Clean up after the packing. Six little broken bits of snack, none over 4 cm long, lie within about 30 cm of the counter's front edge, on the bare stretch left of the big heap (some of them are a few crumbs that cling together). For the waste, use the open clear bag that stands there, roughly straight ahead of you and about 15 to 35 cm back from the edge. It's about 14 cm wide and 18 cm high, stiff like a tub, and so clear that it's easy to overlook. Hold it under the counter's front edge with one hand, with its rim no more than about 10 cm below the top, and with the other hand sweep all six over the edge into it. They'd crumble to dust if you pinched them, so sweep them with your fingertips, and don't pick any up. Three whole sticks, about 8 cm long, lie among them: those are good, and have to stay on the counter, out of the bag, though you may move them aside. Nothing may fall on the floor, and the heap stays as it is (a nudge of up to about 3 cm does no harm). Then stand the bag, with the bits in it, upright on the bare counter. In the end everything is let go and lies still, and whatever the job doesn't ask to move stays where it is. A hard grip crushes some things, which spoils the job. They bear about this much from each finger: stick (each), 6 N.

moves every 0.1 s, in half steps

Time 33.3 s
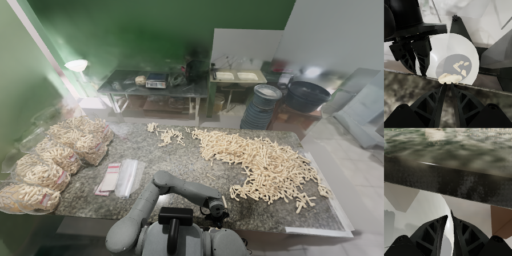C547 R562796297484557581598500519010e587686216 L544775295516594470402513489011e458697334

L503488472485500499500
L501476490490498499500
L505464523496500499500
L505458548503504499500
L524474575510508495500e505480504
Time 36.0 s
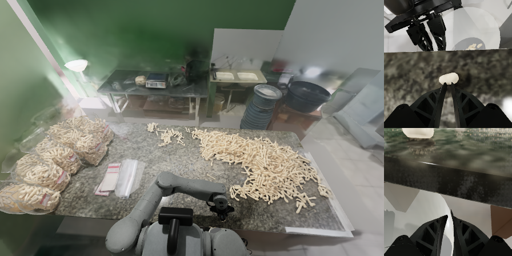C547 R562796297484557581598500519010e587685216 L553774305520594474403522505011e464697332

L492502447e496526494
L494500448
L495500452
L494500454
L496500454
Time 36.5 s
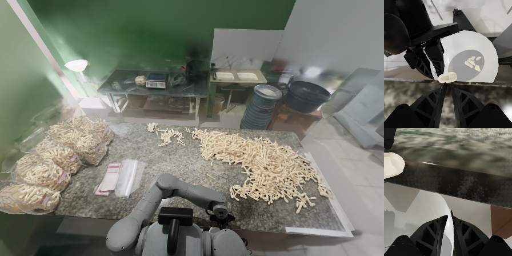C547 R562796297484557581598500519010e587685216 L552775293520594474403522505011e464700331

L498482472
L499466489
L503458505
L502462513
L500478513
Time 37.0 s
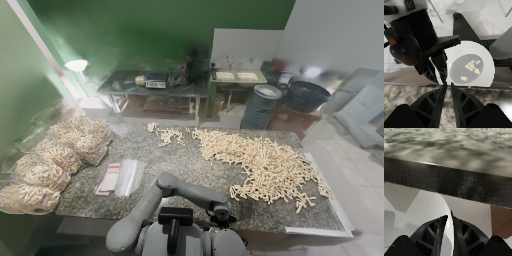C547 R562796297484557581598500519010e587685216 L552767291520594473403522506011e464698332

L500492506
hold
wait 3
R493500489 L492496512
R486500479 L484492522
R468502456 L468486548
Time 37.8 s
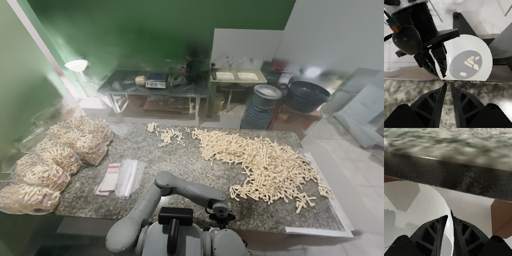C547 R560796294484557581598500520010e587684216 L550766294520594473403522506011e460696333

R455502439498500499491 L455480567
R451488438498492499491 L437478583502494501500
R452470447498484499491 L424476587499490502500
R467440472494470500491 L406478577495482503500
R477416495491458501491 L395482565493476502500e379476516
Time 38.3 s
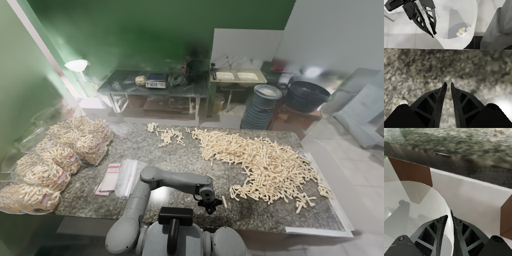C547 R549788283471559575593500536010e586673215 L531760312521594472402521497011e439693339

R478398516489448501491e530372564 L381486550491472503500e368480504
R479392519483446501491e497364549 L371490547490468505500
R485388527480448502491 L369490542489466507500
R484388529479450501491 L370490538487466506500
R488390532479460500491 L372490538488466505500
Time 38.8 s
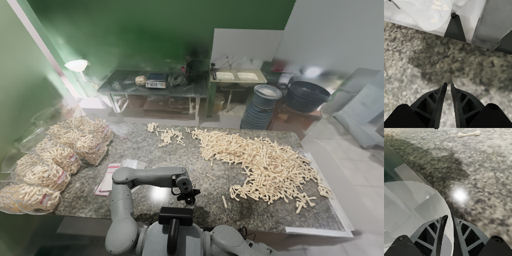C547 R544760288441568544569514571010e584644226 L500757322525592469406515469011e406689334

R489390534481466500491 L369492540488464505500
R490394537482474503491e459438516 L371492536488464505500
R495394541485482501491e462450515 L371492536488466505500
R491412548490484499491 L371492536488466505500
R487426559496484499491 L370492538489464507500
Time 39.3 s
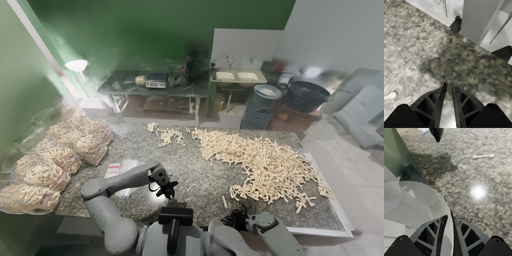C547 R541735299432570522554527580010e577633230 L468754330530589467419506442011e380685315

R479448579506486500491 L383492536490468505500
R476466595515488499491 L397492532492472504500
R469478603519488500491 L427494523495478503500
R467482609523488501491 L453496516497486503500
R465484608523488501491 L479498508497494501500
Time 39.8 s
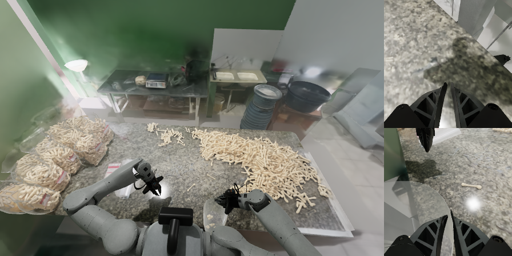C547 R533727324430567525545515588010e591644240 L449753335533588467430500429011e371682303

R467484609521490499491 L492500504
R469490601521490500491
R472496594519490500491
R480514569513494500491
R487524548510498501491 Le499484502
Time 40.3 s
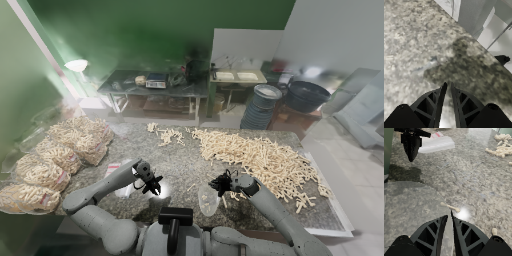C547 R526727346428563529538501593010e603665255 L448753335534588467430500428011e371682303

R495538523e509538524 Le501482503
R499542508 L498498506
R502536501
R502526501
R502516501
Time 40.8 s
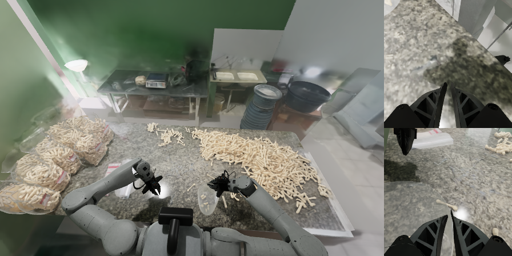C547 R526735348428562530538500593010e604670259 L448753336534588467431500428011e371680303

R500512500
R500506500
R503504499 Le499488502
R503504499 Le500490500
R503504499
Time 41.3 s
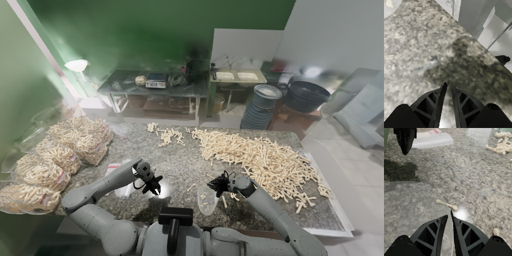C547 R526736348428562530538500593010e604671259 L448753336534588467431500428011e371679303

R503504499
R503504499
hold
hold
hold
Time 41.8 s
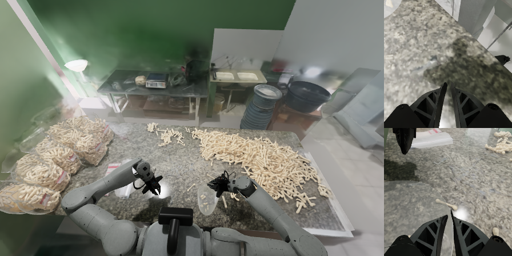C547 R526736348428562530538499592010e604671259 L448753336534588467431500428011e371679303

hold
R501502498500498500528
R500502500500498500528
R499498502499500502521
hold
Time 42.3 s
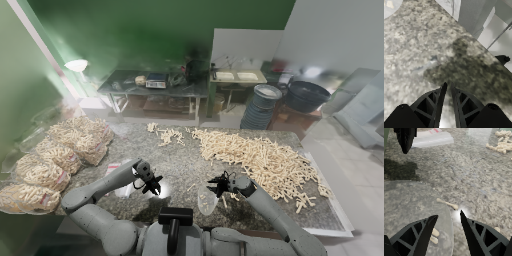C547 R526736348428562529538500593037e604671259 L448753336534588467431500428011e371679303

hold
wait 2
R502488501502500501507
R504478499502500501507
R510458495
R515440492
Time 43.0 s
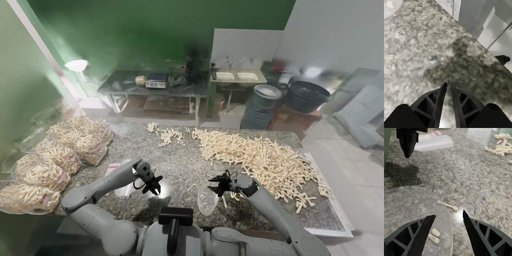C547 R528730347427562530538500593043e603666256 L448753336534588467431500428011e371679303

R531426489501500498539
R543420484501500498539
R556420482503500499525
R563422480503502499506
R550442487
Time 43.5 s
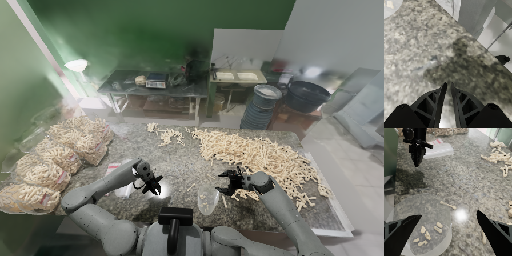C547 R539711342427562529537500593082e597651247 L448753336534588467431500428011e371679303

R534460492
R516482495
R506494500
hold
hold
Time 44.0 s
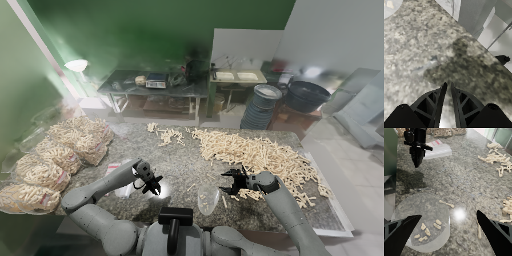C547 R542707341428562530538499593082e596649244 L448753336534588467431500428011e371679303

hold
hold
hold
hold
hold
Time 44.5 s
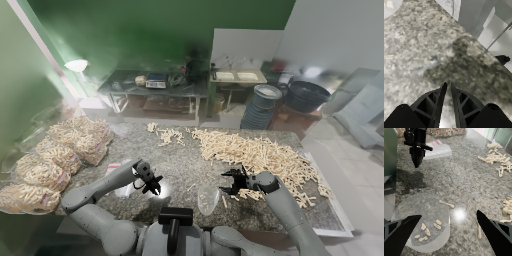C547 R542707341428562530538499592082e596649244 L448753336534588467431500428011e371679303

hold
hold
hold
hold
hold
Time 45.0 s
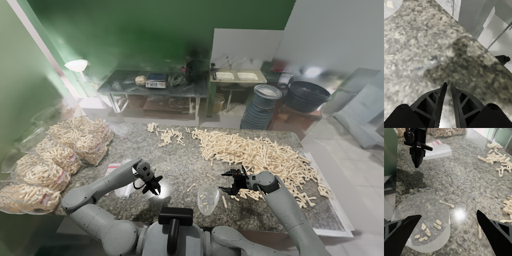C547 R542707341428562530538499592082e596649244 L448753336534588467431500428011e371679303

done
